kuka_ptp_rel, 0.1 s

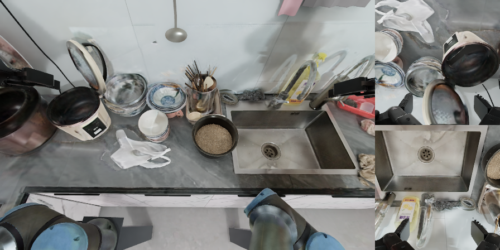R joints 44 -128 112 -96 -70 -41, 374 -409 606, 50 0 -87, -1 100 0, 88. L joints 72 -127 111 -105 -83 -16, 378 407 621, 51 -2 -86, 0 100 -3, 87. Camera 68 -4 943, 51 3 -86, 3 -100 -2

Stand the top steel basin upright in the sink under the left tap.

R: PTP_REL {A1 4.57, A2 0.30, A3 0.75, A4 -2.17, A5 -2.08, A6 6.22}
